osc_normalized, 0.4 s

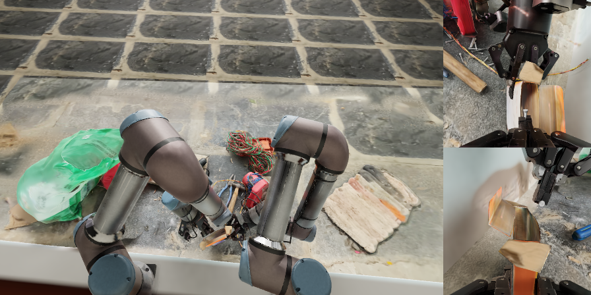R 243 -52 91, -29 71 -64, 93 37 0, 27. L 239 20 168, -15 -48 -87, -92 -27 30, 2. Camera -93 -15 1308, 57 -1 -82, 1 -100 2

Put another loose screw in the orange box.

[0.000, 0.000, 0.000, 0.000, 0.000, 0.000, 1.00, -0.042, -0.025, -0.017, 0.000, 0.000, 0.000, 0.96]
